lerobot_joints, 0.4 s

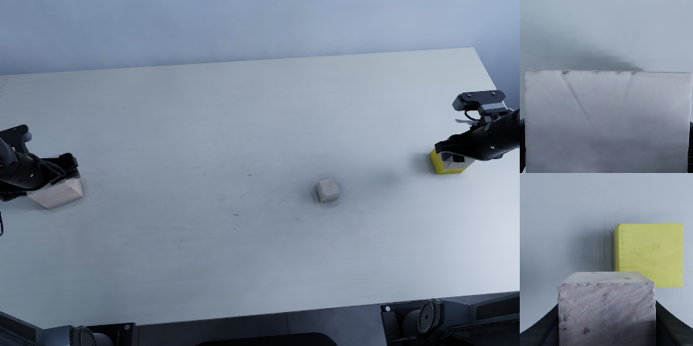R joints -25 97 -63 9 47 -33, 328 -439 112, 27 -1 -96, 0 -100 1, 48. L joints 23 108 -59 -3 32 6, 352 444 54, 26 9 -96, 35 -94 0, 99. Camera 8 3 694, 46 -3 -89, -7 -100 0
{"right_j1.pos": -24.7, "right_j2.pos": 96.8, "right_j3.pos": -62.6, "right_j4.pos": 8.7, "right_j5.pos": 47.0, "right_j6.pos": -32.7, "right_grip.pos": 48, "left_j1.pos": 22.6, "left_j2.pos": 107.7, "left_j3.pos": -59.4, "left_j4.pos": -3.2, "left_j5.pos": 31.7, "left_j6.pos": 5.7, "left_grip.pos": 100}

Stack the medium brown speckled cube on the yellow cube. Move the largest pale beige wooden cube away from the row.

{"right_j1.pos": -24.6, "right_j2.pos": 96.7, "right_j3.pos": -63.8, "right_j4.pos": 9.9, "right_j5.pos": 47.7, "right_j6.pos": -33.4, "right_grip.pos": 38, "left_j1.pos": 22.5, "left_j2.pos": 107.9, "left_j3.pos": -59.9, "left_j4.pos": -3.4, "left_j5.pos": 31.9, "left_j6.pos": 5.7, "left_grip.pos": 100}
